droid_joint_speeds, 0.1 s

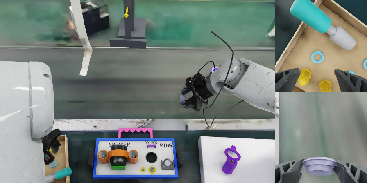R joints 16 -49 -47 -73 66 1 43, 536 -180 56, 20 52 -83, 98 -18 13, 46. L joints 123 97 -67 -125 -31 -29 3, 293 296 71, 0 1 -100, -69 72 0, 47. Camera 0 11 855, 58 -1 -81, 0 -100 1

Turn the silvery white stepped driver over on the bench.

[-0.40, 0.18, 0.23, 0.22, 0.39, -0.63, 0.16, 1.00, 0.00, 0.00, -0.01, 0.00, 0.00, 0.00, -0.01, 0.41]
